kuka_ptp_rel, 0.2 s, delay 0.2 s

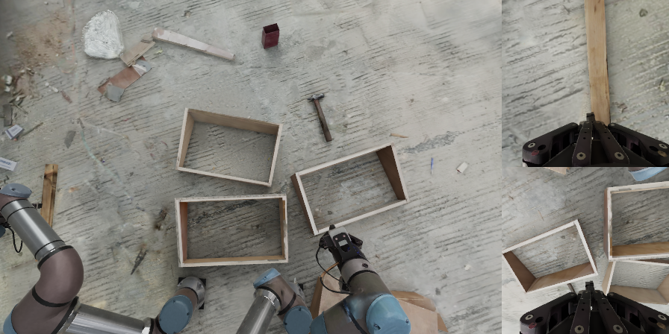R joints 44 -126 111 -95 -70 -42, 373 -306 407, 47 0 -88, 1 100 0, 0. L joints 145 -35 43 -100 -93 53, 385 1003 88, 6 0 -100, -5 100 -1, 0. Camera 439 -37 1120, 18 1 -98, 5 -100 0

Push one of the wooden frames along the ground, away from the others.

R: GRIP(0.2)
L: PTP_REL {A1 -4.48, A2 -2.14, A3 3.30, A4 -1.05, A5 0.22, A6 1.00}
L: GRIP(0.0)
